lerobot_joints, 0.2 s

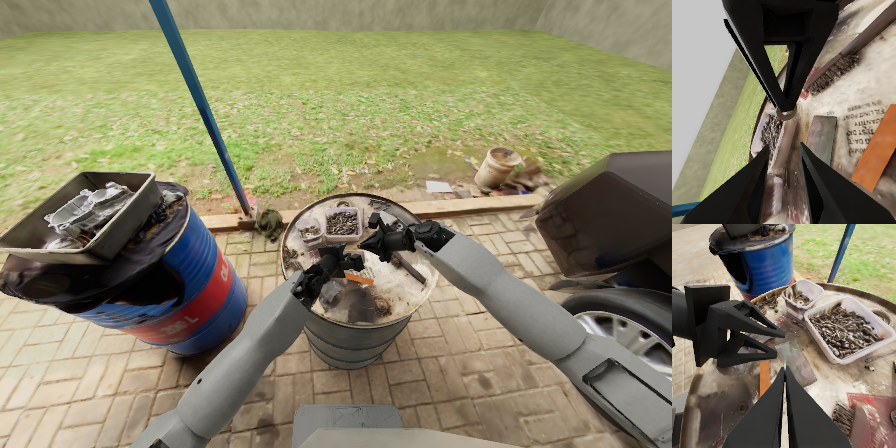R joints -25 -40 43 101 -28 -36 35, 564 -30 127, 27 76 -59, 92 -38 -7, 2. L joints 3 27 -32 -107 -34 15 20, 566 25 105, 77 -53 -36, -56 -30 -77, 36. Torso joints -162. Base. Head 0 50. Camera 159 59 720, 64 0 -77, 0 -100 0
{"right_j1.pos": -24.9, "right_j2.pos": -39.6, "right_j3.pos": 42.8, "right_j4.pos": 101.0, "right_j5.pos": -28.1, "right_j6.pos": -36.3, "right_j7.pos": 35.5, "right_grip.pos": 3, "left_j1.pos": 2.9, "left_j2.pos": 27.4, "left_j3.pos": -32.1, "left_j4.pos": -107.4, "left_j5.pos": -34.0, "left_j6.pos": 15.4, "left_j7.pos": 20.1, "left_grip.pos": 40, "t1.pos": -162.3, "forward.pos": 0.0, "left.pos": 0.0, "turn_left.pos": 0.0, "pan.pos": 0.0, "tilt.pos": 50.1}

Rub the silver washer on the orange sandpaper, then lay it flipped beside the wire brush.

{"right_j1.pos": -25.6, "right_j2.pos": -42.2, "right_j3.pos": 45.2, "right_j4.pos": 104.3, "right_j5.pos": -22.9, "right_j6.pos": -35.3, "right_j7.pos": 34.2, "right_grip.pos": 0, "left_j1.pos": 4.6, "left_j2.pos": 30.3, "left_j3.pos": -31.5, "left_j4.pos": -107.5, "left_j5.pos": -30.3, "left_j6.pos": 12.1, "left_j7.pos": 26.2, "left_grip.pos": 0, "t1.pos": -162.3, "forward.pos": -0.1, "left.pos": 0.0, "turn_left.pos": 0.0, "pan.pos": 0.0, "tilt.pos": 50.1}
